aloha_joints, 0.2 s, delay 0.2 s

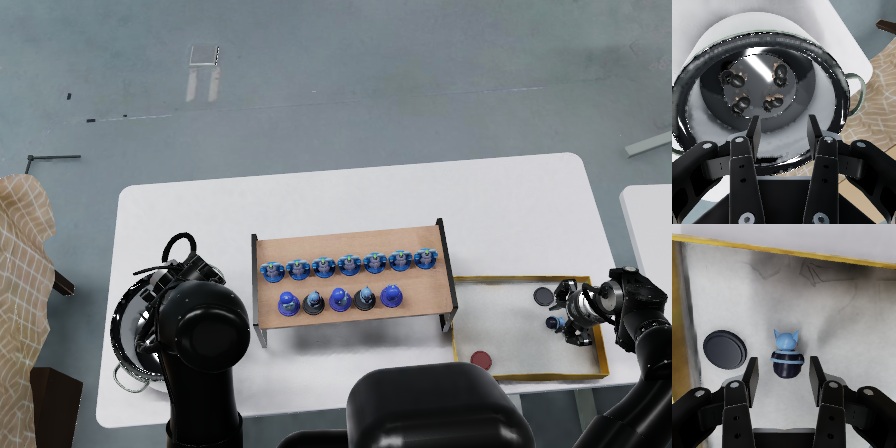R joints 73 -41 -40 51 39 16 -38, 382 -406 37, 11 12 -99, -99 -12 -12, 47. L joints -130 7 100 -98 138 25 -18, 304 384 200, -1 29 -96, -76 63 19, 45. Camera 10 48 1278, 44 3 -90, 1 -100 -2
[-2.262, 0.116, 1.743, -1.716, 2.411, 0.444, -0.308, 0.51, 1.279, -0.714, -0.690, 0.895, 0.679, 0.271, -0.672, 0.53]

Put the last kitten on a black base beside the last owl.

[-2.262, 0.116, 1.743, -1.716, 2.411, 0.444, -0.308, 0.51, 1.274, -0.651, -0.800, 0.853, 0.761, 0.305, -0.624, 0.14]
